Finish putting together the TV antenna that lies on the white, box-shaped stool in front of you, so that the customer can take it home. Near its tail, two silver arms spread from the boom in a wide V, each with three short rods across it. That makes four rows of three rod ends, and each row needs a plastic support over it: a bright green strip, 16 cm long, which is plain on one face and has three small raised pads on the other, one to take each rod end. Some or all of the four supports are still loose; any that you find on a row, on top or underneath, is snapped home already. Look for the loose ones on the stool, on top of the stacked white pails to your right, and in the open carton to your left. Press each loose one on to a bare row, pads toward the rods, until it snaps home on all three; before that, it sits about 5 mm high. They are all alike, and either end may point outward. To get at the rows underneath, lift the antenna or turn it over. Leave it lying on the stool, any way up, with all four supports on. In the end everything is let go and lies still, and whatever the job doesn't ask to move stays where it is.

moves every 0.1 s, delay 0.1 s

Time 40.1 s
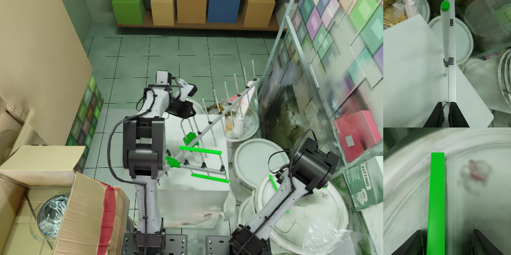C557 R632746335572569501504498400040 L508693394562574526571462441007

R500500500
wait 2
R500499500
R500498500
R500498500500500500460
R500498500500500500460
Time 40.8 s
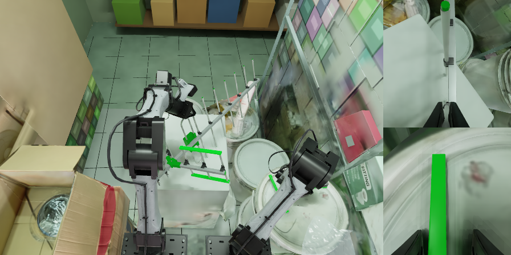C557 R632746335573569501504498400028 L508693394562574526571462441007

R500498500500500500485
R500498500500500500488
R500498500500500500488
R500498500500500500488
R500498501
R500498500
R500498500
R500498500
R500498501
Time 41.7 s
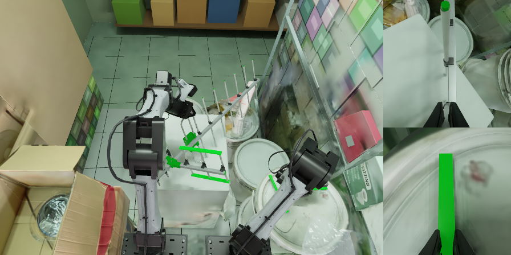C557 R632746335572569501504498400012 L508693394562574526571462441007

hold
R500498501
R501498501
R501498501
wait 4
R501498501
hold
hold
hold
L500500500500500500540
L501500500500500500540
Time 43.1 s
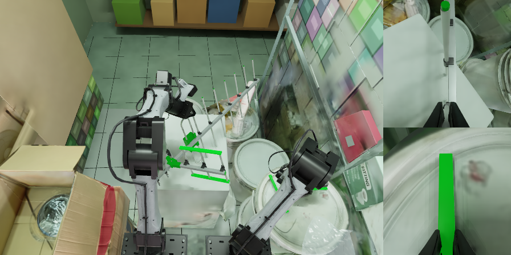C557 R632745335572569501504498400012 L508693395562574526571462441014

L500502499500500500529
L500507498499500500505
L500509497
L499509497
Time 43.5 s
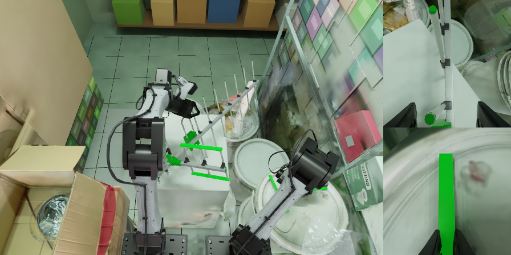C557 R632745335572569501504498400012 L508690395562573527571462440049

L499509496
L499509496
R500487503 L494502495
R500473505500499500490 L489494495
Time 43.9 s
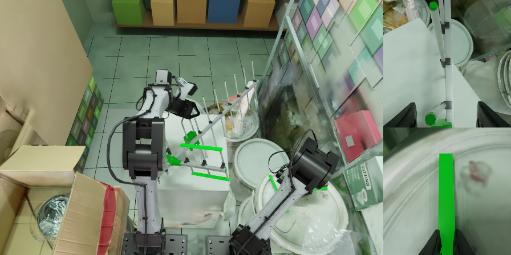C557 R631745335572569501504497400012 L508691395562574527571462441049

R500460519501495499490 L482485493
R499456532502492499490 L477475494
R492461552501486500490 L467465497504498501500
R492463569502482499490 L462458500506496502500
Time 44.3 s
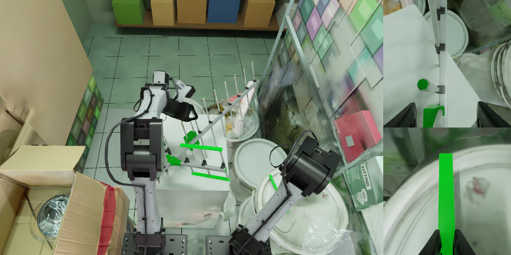C557 R630734339571570503509496400012 L505690390562575521571458443049

R487461579503479498490 L458459500506493504500
R482462579502478499490 L455463500506491506500
R476461576502478499490 L451470498504487508500
R473460575502478499490 L448475497503484510500
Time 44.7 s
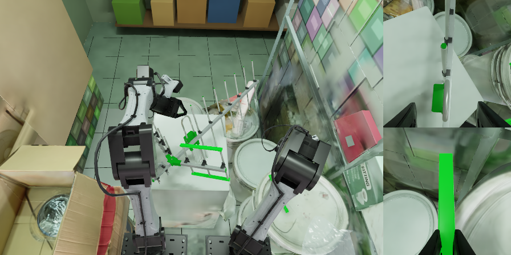C557 R623723362568571519530496405012 L494680387559576527576460448049

R467459571502478499490 L447478493501482511500
R463458570502477499490 L447483488498480511500
R457457566502477499490 L447488484496479510500
R454456564502477499490 L447491481495478510500
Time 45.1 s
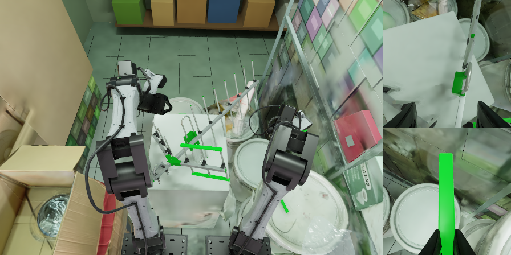C557 R610712383561572534552496415012 L480671385547579538586468460049

R449455559503477499490 L447492479495478510500
R446455556503478499490 L448491477495477510500
R441456552502478499490 L449491475495477510500
R439456549503477499490 L449492473495477510500
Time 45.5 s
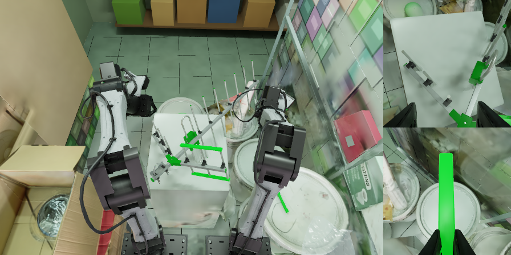C557 R592701399550573546571495430012 L466666379533583545594474480049

R435457545503477499490 L450492470495476509500
R433458540502477499490 L451493469495476509500
R430458536502477499490 L456494469495477509500
R428460533503476500490 L460495470495479508500
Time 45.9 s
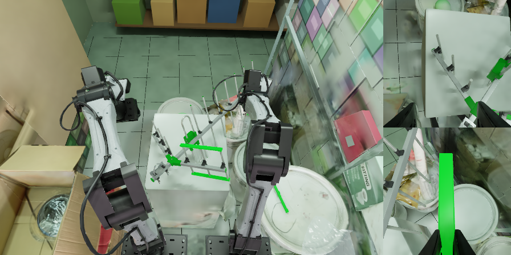C557 R570690411538573557586495449012 L454662370516586548598481501049

R425466527502476500490 L466497474495482507500
R423470523501476500490 L470499477495484506500
R420475518500476499490 L476501481496487505500
R419480516499476499490 L480503484496489504500
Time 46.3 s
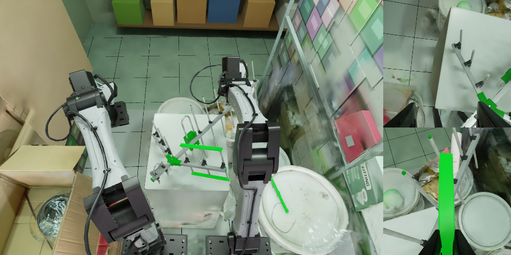C557 R545678417523573565596495473012 L446659363505587549598486516049

R418490510496475499490 L484504488496492503500
R417500507495475499490 L487504491496494503500
R417513500492475498490 L488505492496495502500
R416521496491475498490 L489504493496496502500
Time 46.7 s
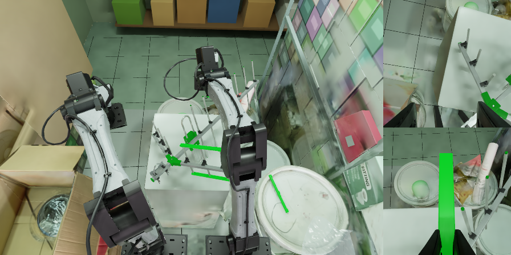C557 R518670417506574567600493499012 L444658362501587548597487521049

R418528491490475497490 L489504493497496502500
R421534487489476497490 L489504494497496502500
R426544481487477496490 L491503496498497502500
R430551478486477495490 L495503497498498501500
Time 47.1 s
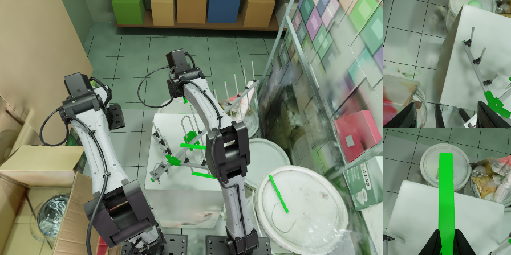C557 R492675410492581558596491525012 L443659360500588547597488523049

R441555478486480495490 L498502498
R451555478487483496490 L499502499
R468551482490488497490
R480547485492491498490
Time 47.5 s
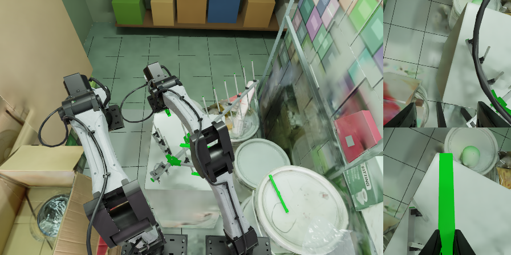C557 R475688401486588545589490545012 L442659360498589546596489525049

R491543489493495498490
R497540489493496498490
R497530494495497499490
R496524494496498499490
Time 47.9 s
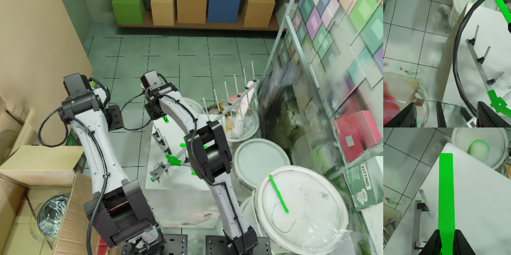C557 R473696398486590541586491550012 L442659359498589546596489525049

R496517497497498499490
R496516497497499499490
R496516497497499499490
R496516497497499499490
R496515497497499499490
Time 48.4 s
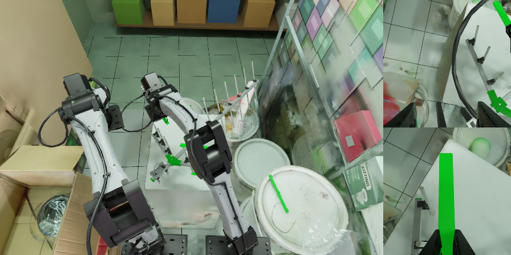C557 R473697397486590541586491550012 L442659359498589546596489525049

R497515498
R499511499
R499505500
hold
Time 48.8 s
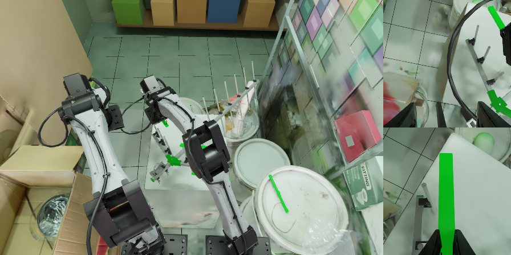C557 R472702396487591538586491551012 L442659359498589546596489525049

R500498501
R500498501
R500498501
R500498501
R500498501
R500498501
hold
R500498501
R500498501
R500498501
R500498501
R500498501
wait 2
R495503495
R491506491
R491509488501501500490
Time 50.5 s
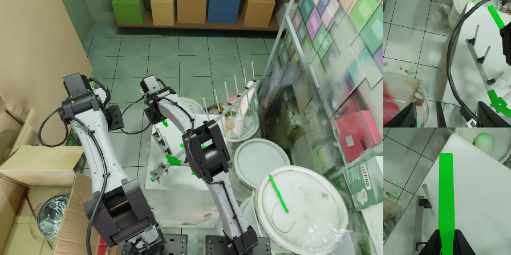C557 R471702397486591539585491551012 L442659360498589546596489525049

R493511483
R496507485
R498500488500503500490
R499496491501504500490
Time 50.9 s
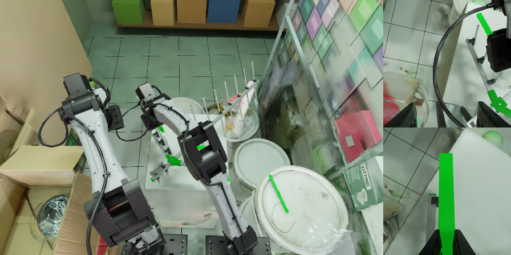C557 R467707393485592537585492553012 L442659360498589546596489525049

R500495491502504500490
R501494493503503500490
R503494493502503499490
R505492495503503500490
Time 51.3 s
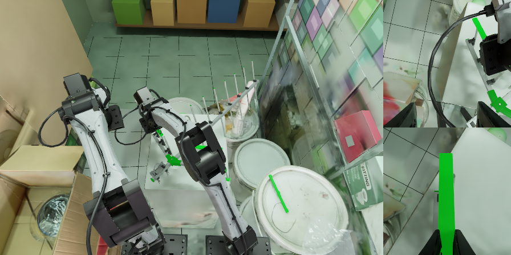C557 R466710391486592537585493552012 L442659360498589546596489525049

R506490497503503500490
R506489496502502500490
R505487497502502500490
R505486497502502500490
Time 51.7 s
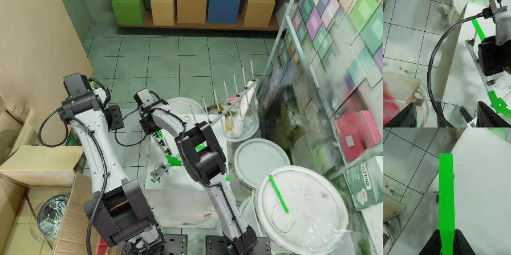C557 R466711390486592537585493552012 L442659360498589546596489525049

R505487497502502500490
R505486497502502500490
R504488499502502500490
R503492500
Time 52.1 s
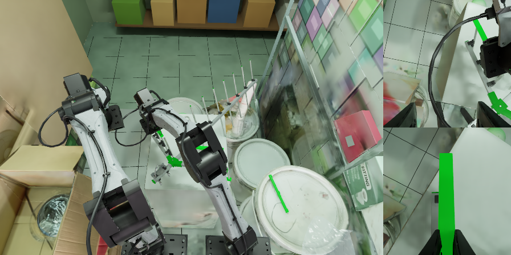C557 R467709390486591538586492551012 L442659360498589546596489525049

R502499499
R502503498
R501503499
hold
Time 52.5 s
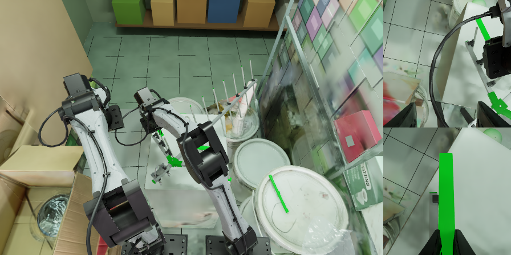C557 R467707390486591539586492550012 L442659360498589546596489525049

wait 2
R500503498
R501506496
R501507495
R500505497
R499506498
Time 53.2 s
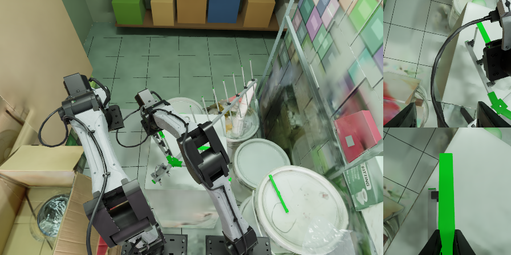C557 R468709389487591539586491550012 L442659360498589546596489525049

R499507497
R499509497
R499510497
R500513495498499499490
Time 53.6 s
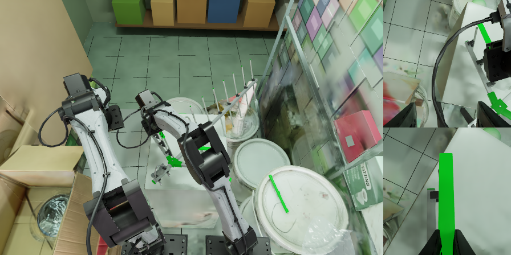C557 R469709389487591540586491549012 L442659360498589546596489525049

R501517493497500498490
R502518493496500498490
R503521491495500498490
R504525490494500497490
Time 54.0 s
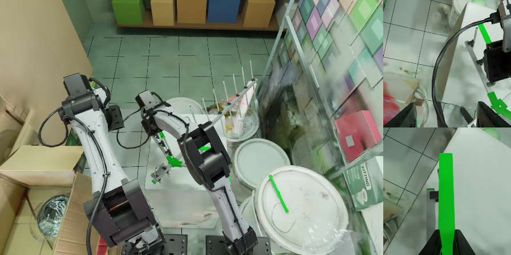C557 R469709388487591540587490549012 L442659360498589546596489525049

R506528488494500497490
R507531487493500496490
R509534486492500495490
R511537485491500495490
R512540483490500494490
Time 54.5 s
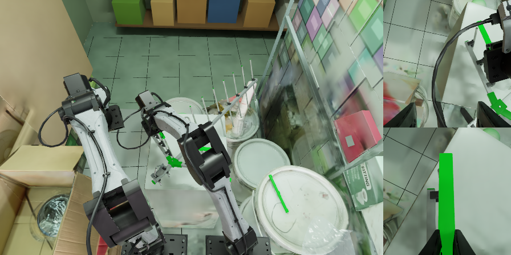C557 R469709388487590541586491549012 L442659360498589546596489525049

R514543482489500493490
R516546481488501493490
R516546481488501493490
R518549479487501492490
R519552477487501491490
R521555476486501491490
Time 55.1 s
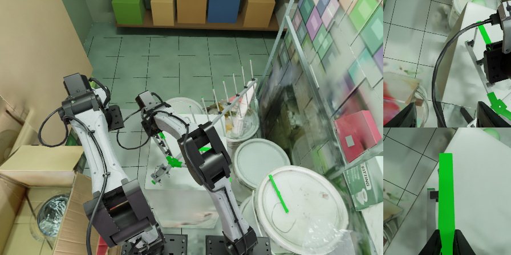C557 R469709388487590541586491549012 L442659360498589546596489525049

R523558474485501490490
R523558475485501490490
R524556477486502490490
R525559476485502489490
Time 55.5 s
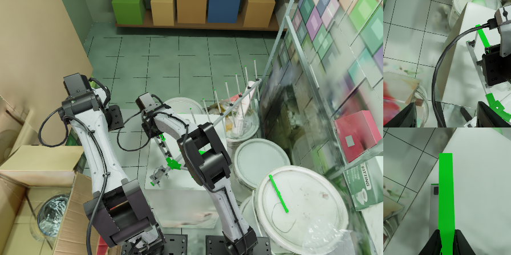C557 R469710386487591539586491550012 L442659360498589546596489525049

R527562474484502489490
R528562474484501489490
R527562474484501489490
R527562474484501489490
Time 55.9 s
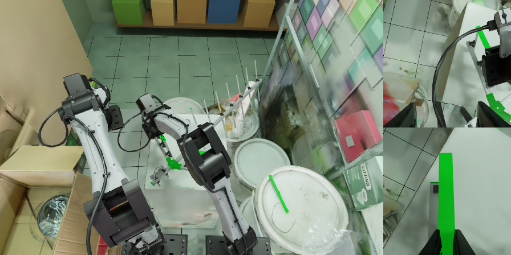C557 R470711386488591539586490550012 L442659360498589546596489525049

R529563473483502488490
R528563473483502489490
R528563473483502489490
R529563473483502488490
R528563473483502489490
R529564473483502489490
R529563473483502489490
R528562473483502489490
R528562473483502489490
R528562473483502489490
R528563473483502489490
R528563473483502489490
R528563473483502489490
R528562474483502489490
R500500500500500500490
R500500500
R502504498
R504505498
R504505498498501499520 L500500500500500501527
R504505498498501499520 L500500500500500500527
R504504499499501499516 L500500500500500500513
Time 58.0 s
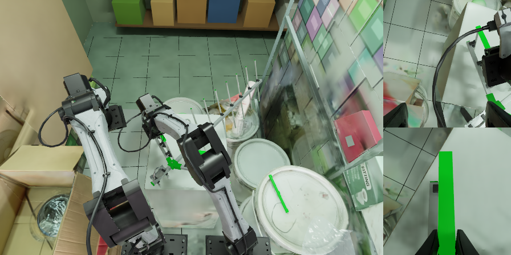C557 R470712386489592538586490550023 L442659360498589546596489525069

R502503501
R502503500
R501503500
R500490500
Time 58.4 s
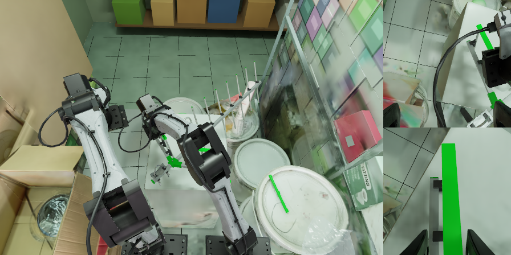C557 R471712385489592538586490549032 L442659360498589546596489525075

R498475501
R502456504502500502508
R502435514506500505508
R517422520510500507500
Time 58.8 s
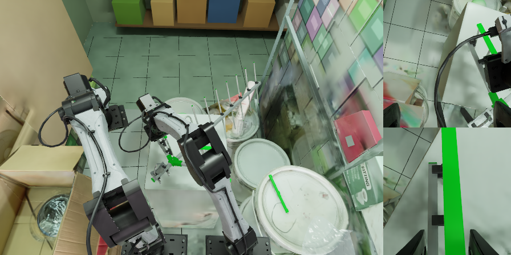C557 R473709382493594533586489550037 L442659360498589546596489525075

R531417525512500508500
R548426523511500507500
R554436520510499506500
R560450514508497504500
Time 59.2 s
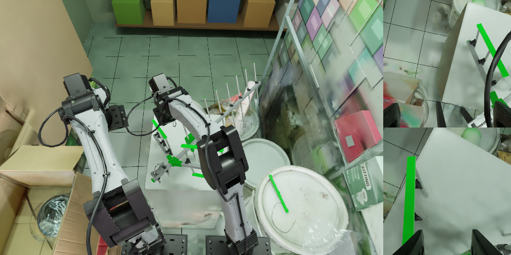C557 R485687390489590543589490544039 L442659360498589546596489525075

R564464507506496502500
R567478501504496500500 L509491502499502505500
R568485499503495499500 L519483504498503510500
R568488496504495499500 L531475513496506518500
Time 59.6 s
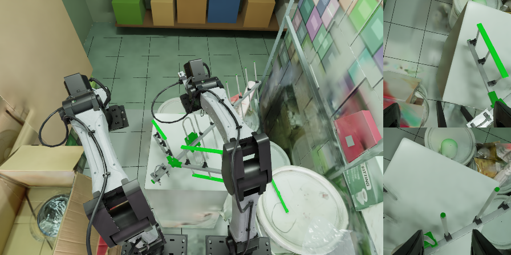C557 R510675394490586549591488539039 L443660359498590544597490524075

R568489494505495499500 L537469521496507525500
R567492489504495499500 L543479531495507531500
R565494486504494498500 L545492536494506535500
R563501482503494498500 L546505538494505536500
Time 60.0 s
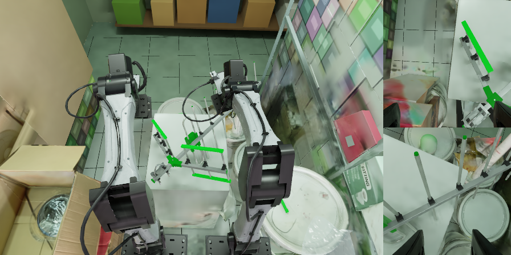C557 R536673392493585552592485536039 L461654367485591539599512508075

R562506479503494498500 L544511537496504536500
R559514475502494498500 L543516533499504534500
R557519473501494499500 L544519531502505533500
R552525469500494500500 L546521526504507530500
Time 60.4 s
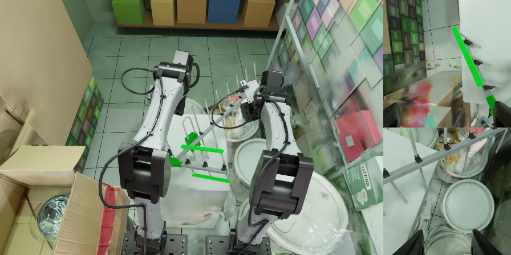C557 R561677385497585553593482533039 L480664379461587532590543492075

R549528468500494500500 L549523523505508529500
R544531464500494501500 L552523519507510527500
R541533463500494502500 L556524516508511525500
R536535459501494503500 L556526510509512524500
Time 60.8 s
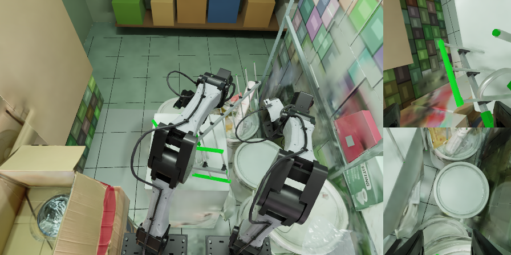C557 R581689373499587550594484531039 L499678385444575535573565478075

R533536457501495503500 L556529507510512523500
R525542454501495505500 L551536504510512523500
R521545453501495506500 L546541502509512522500
R511552453500495508500 L535542500508510521500
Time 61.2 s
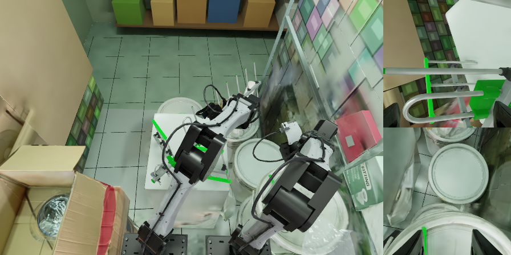C557 R596701357499587549595486528039 L517694385434561545552580468075

R504558453500496510500 L527539499508509518500
R494558460500496511500 L519530501508507514500
R489554466501496511500 L514523501508506512500
R488545478502495509500 L511514502508505509500
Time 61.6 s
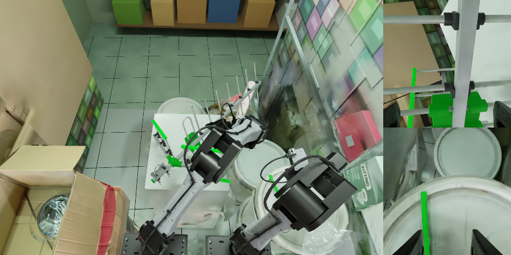C557 R600719340493589546596494526039 L524711383429549550533587463075

R488539486503496507500 L511509503508504507500
R490530494503496506500 L510500503507504504500
R489524496503497506500 L510495504507503503500
R491515499503497505500 L508492504506503502500
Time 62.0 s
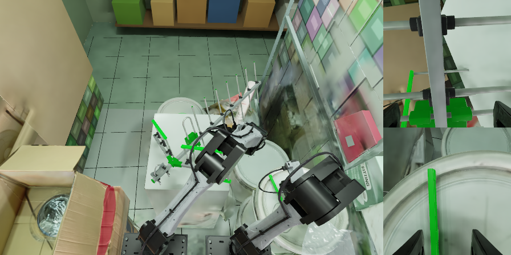C557 R599730335489588545596498527039 L524716382427544552528589464075

R492509500503497504500 L508493503505503502500
R494505502503498503500 L508493502505503502500
R494505501503498503500 L508493502505503502500
R493505501502498504500 L507494502504502502500
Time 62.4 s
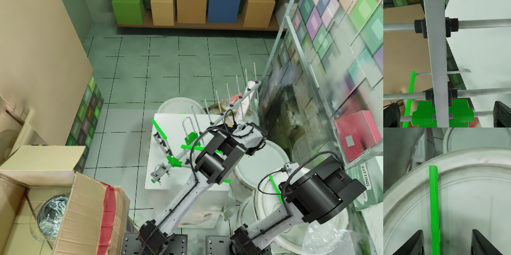C557 R598732334488588546596498528039 L525716383427542554526590465075

R494505501502498504500 L505496502503501501500
R495504501502498503500 L502498502
R497502501
hold
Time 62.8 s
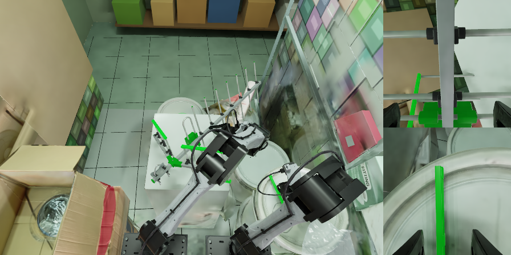C557 R597733334485587547596501529039 L527714383428540557525591468075

hold
hold
hold
hold
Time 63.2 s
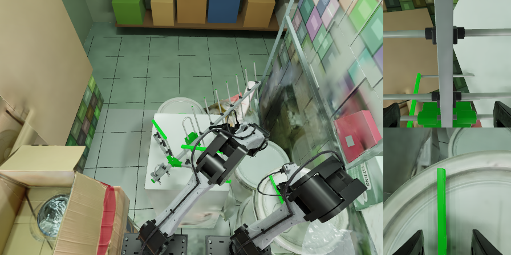C557 R597733334484587547596501530039 L526715383428539557525591468075

hold
L497502505
L495505509
L491507512500499500500
L487509513
L482509515
L478508514498499503500
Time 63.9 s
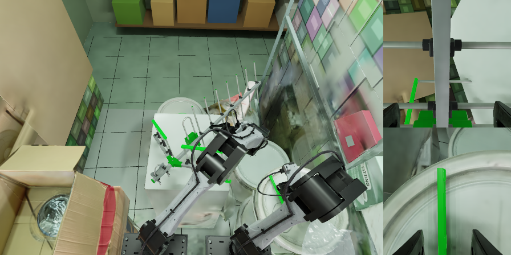C557 R596733334484587547596501530039 L527716386429540558528591471075

L477509510497500504500
L479507507496500504500
L482502505496500504500
L486498505497500503500
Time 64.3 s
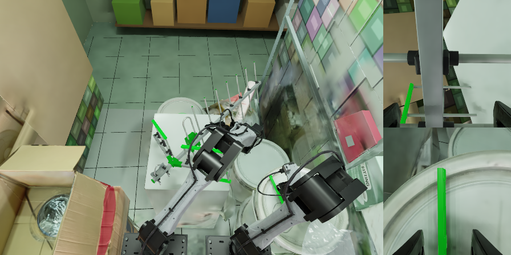C557 R596733334484587547596501530039 L523720389429540557527591470075

L488496504
L490495503
L490494502
L491494502
